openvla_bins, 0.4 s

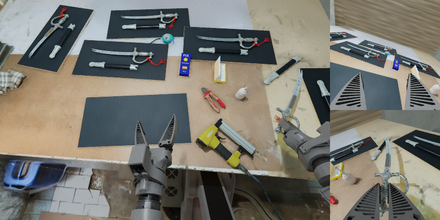R 492 50 636, 24 -41 88, 86 51 0, 21. L -30 39 541, 4 -73 69, 95 -19 -26, 119. Camera 719, -2 -38 -93

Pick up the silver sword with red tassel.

128 128 128 128 128 128 0 128 128 128 128 128 128 253
